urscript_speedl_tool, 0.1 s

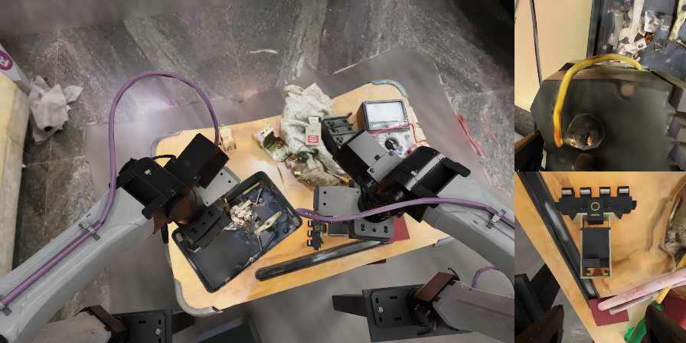R 192 665 139, -4 100 1, 9 -1 100, 53. L -111 670 145, 8 99 9, 72 1 -69, 78. Camera 798, 0 95 33, 100 0 0

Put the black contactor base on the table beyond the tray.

speedl(in_tool([0.000, 0.000, 0.000, 0.00, 0.00, 0.00]), a=5) # right
rq_move(100) # right
speedl(in_tool([0.024, -0.087, 0.007, -0.03, 0.01, 0.31]), a=5) # left
rq_move(62) # left
